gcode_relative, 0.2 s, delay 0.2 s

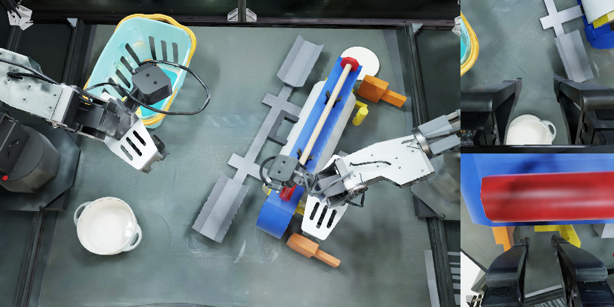R -107 -152 101, -1 1 -100, 90 -44 -1, 25. L -21 156 206, 13 -37 -92, -73 -66 17, 35. Camera -280 9 855, 36 2 -93, 2 -100 -1

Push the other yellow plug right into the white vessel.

T1 G91 G1 X-14.3 Y1.5 Z2.3 A0.2 B0.2 C0.2 S25.8
T2 G91 G1 X0.0 Y0.0 Z0.0 A0.0 B0.0 C0.0 S34.9
